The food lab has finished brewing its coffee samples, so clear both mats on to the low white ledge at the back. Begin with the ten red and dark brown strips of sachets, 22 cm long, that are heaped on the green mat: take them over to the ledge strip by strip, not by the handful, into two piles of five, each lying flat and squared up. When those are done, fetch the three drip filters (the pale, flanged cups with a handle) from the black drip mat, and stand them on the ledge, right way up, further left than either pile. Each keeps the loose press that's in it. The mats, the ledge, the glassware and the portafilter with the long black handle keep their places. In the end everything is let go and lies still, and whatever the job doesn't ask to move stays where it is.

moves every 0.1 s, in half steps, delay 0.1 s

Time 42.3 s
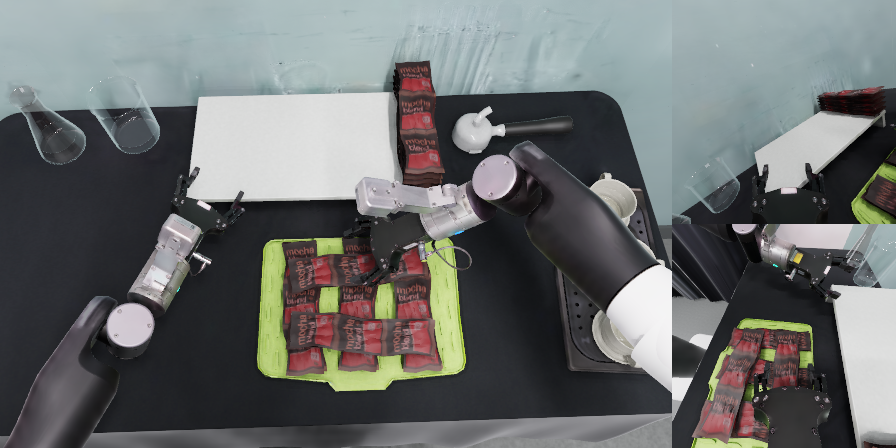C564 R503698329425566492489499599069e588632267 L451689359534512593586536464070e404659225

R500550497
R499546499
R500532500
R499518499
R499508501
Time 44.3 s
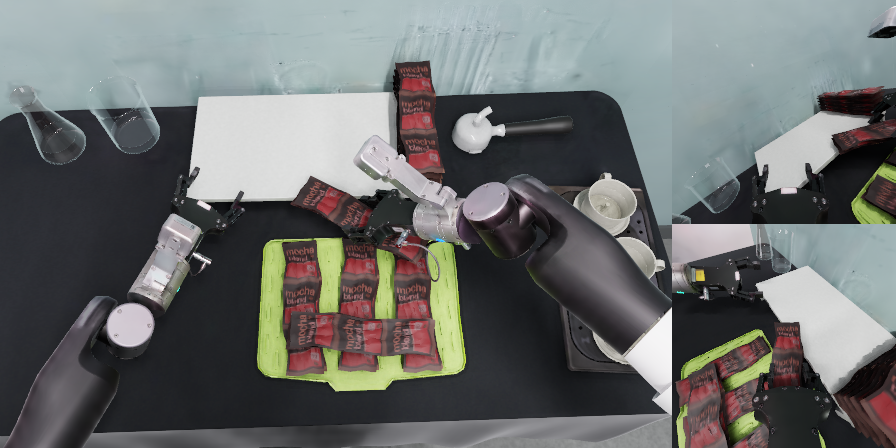C564 R506694349442567546561499579052e593639258 L451689359534512593586536464070e404659225

R490494540500562503490
R488496541500562506490
R487498546500564506490
R487500548499564504490
R486502558497564506490
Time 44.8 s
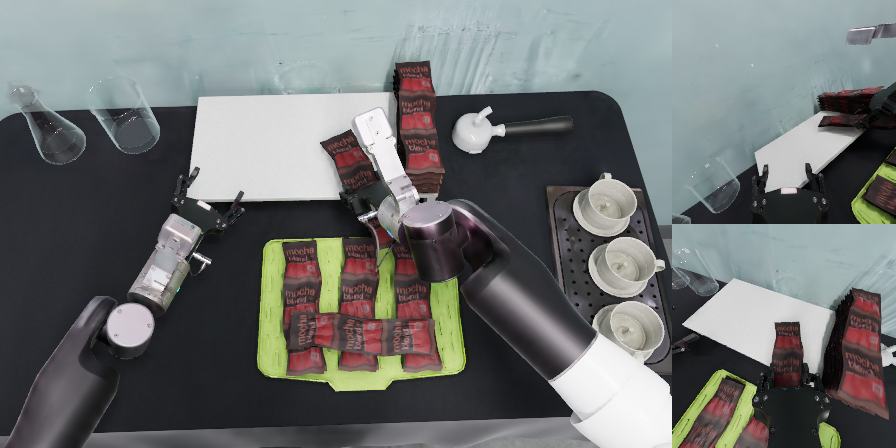C564 R509694363480566573596497529051e576651257 L451689359534512593586536464070e404659225

R488500571499564507490
R487498587499536504490
R486492599499508501490
R506486586
R504484559
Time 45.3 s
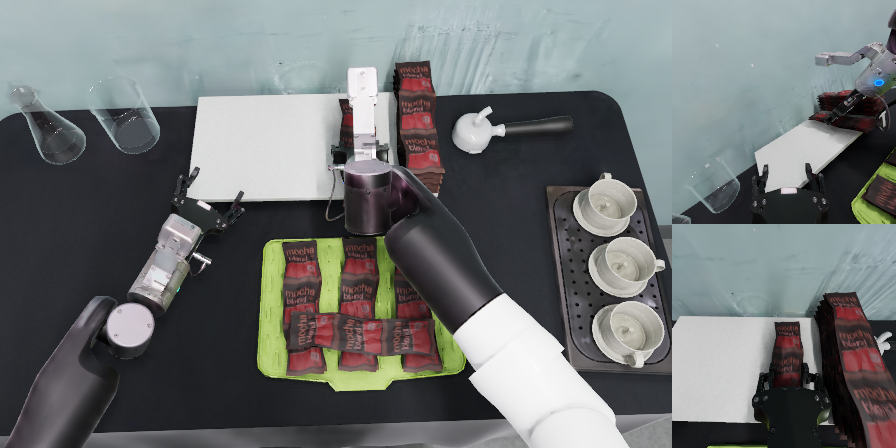C564 R508695383499566575600500502051e553647266 L451689359534512593586536464070e404659225

R499490530
R500492511
R497496503
R497496503
R497496503
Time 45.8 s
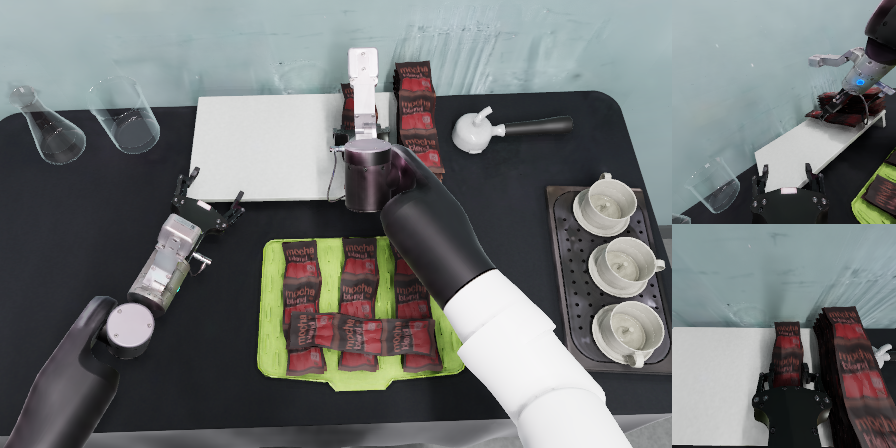C564 R508694386499566575600500501051e550641269 L451689359534512593586536464070e404659225

R499496501
hold
hold
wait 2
R500506500
R500514497
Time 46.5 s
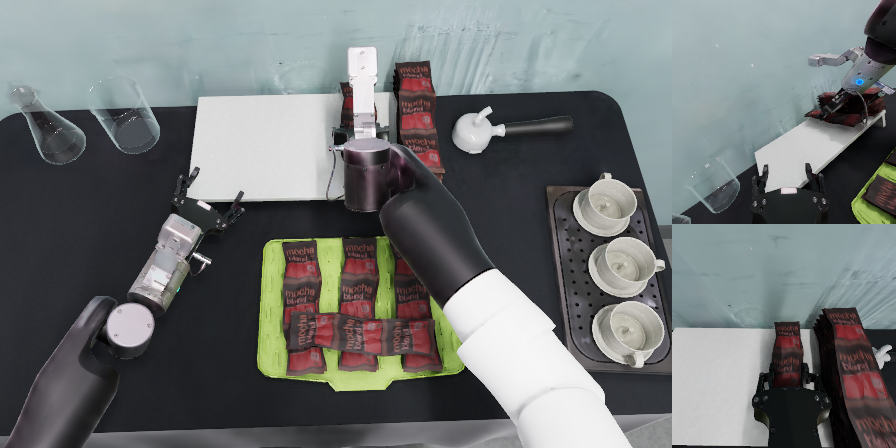C564 R508694387499566575600500501051e550641269 L451689359534512593586536464070e404659225

R501520496
R500520494
R500514497
R499510499
R499506499499500501515e507490507
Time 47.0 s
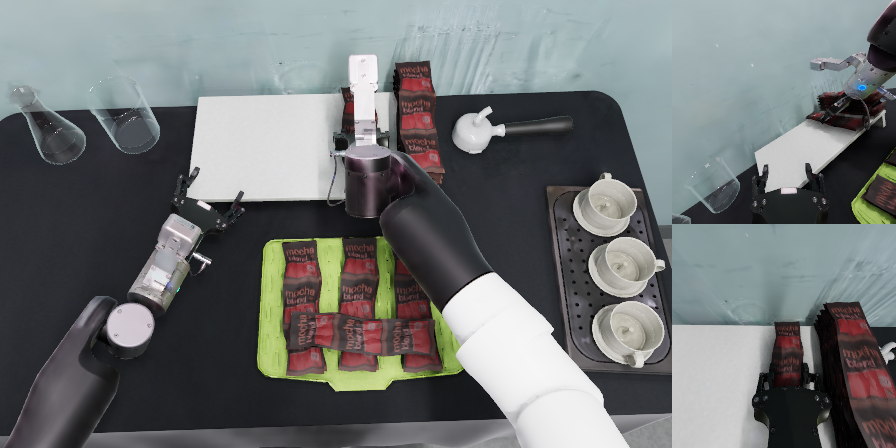C564 R508697386499566575600500501051e550642269 L451689359534512593586536464070e404659225

R499504499500500500515e509490508
R506500503500500497512
R504502501
R500486500
R496472499
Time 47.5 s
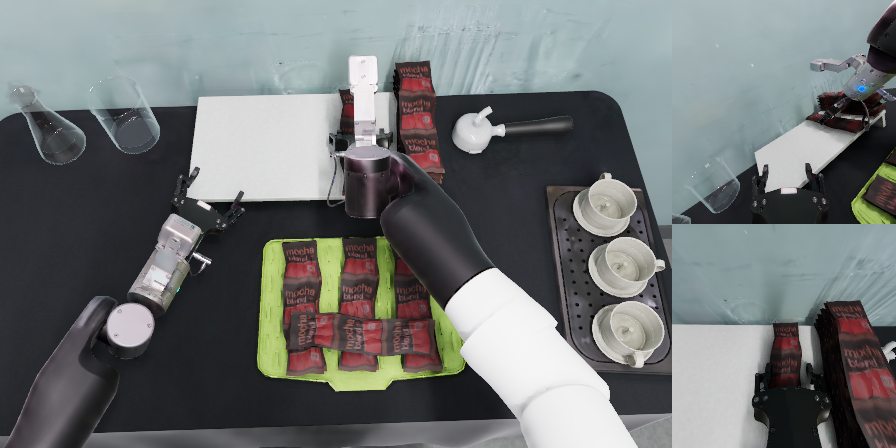C564 R508697386499567575600500501065e552641269 L451689359534512593586536464070e404659225

R490460482
R486458462
R487480418500480503500
R491496384499464501500
R509516368499446499505
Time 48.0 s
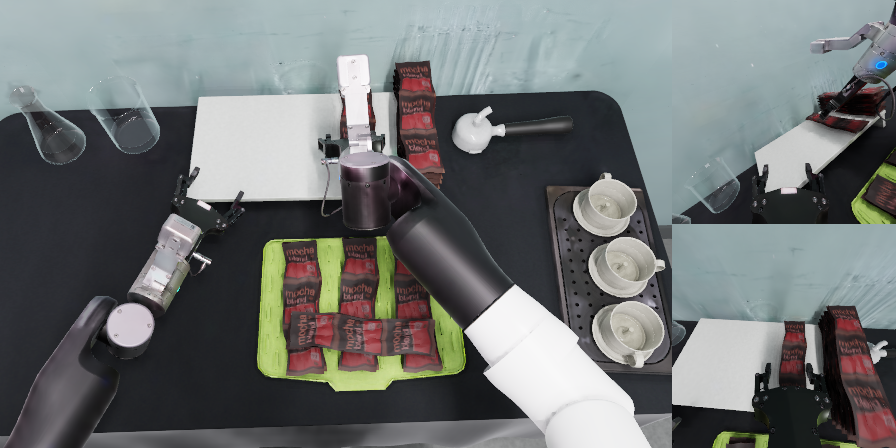C564 R505688371489566574599500514065e565646264 L451689359534512593586536464070e404659225

R504516368500432500505e658502444
R517520378500430497500
R518520388501430496500
R520518395501432496500
R519516396501432496500
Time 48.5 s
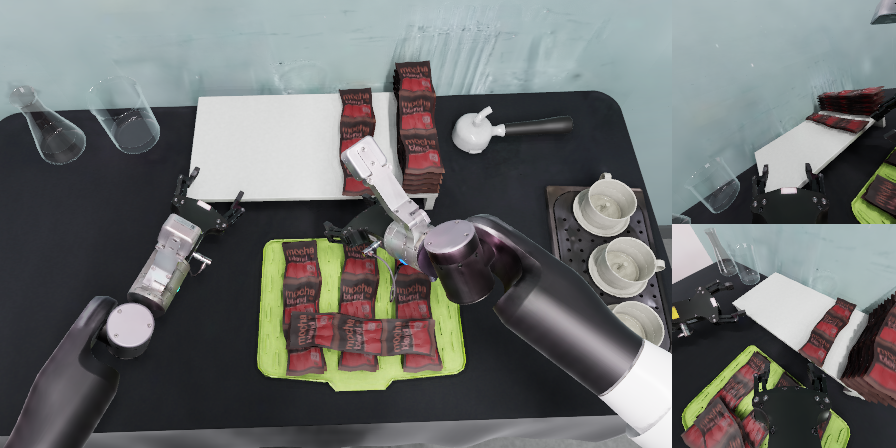C564 R502692339445565552569502572069e597643253 L451689359534512593586536464070e404659225

R518518393501430496500
R517518389500430497500
R516518388500438497500
R514518389501446499500
R508514414500466500500
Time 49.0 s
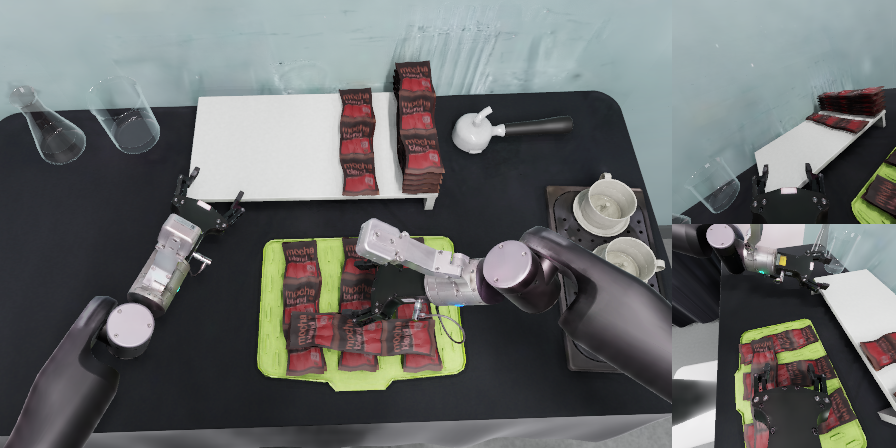C564 R504696309425565511515500599069e609632249 L451689359534512593586536464070e404659225

R507512443499484499500
R502506472499494499500
R501504490e501508493
Re500508494
hold
